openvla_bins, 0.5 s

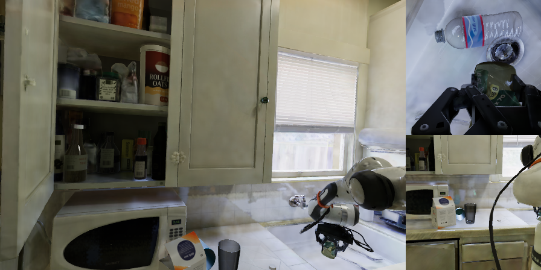R 625 576 972, 1 98 22, -80 -12 58, 52. Camera 746, 4 -100 -1

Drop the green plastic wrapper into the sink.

134 182 140 128 128 128 34
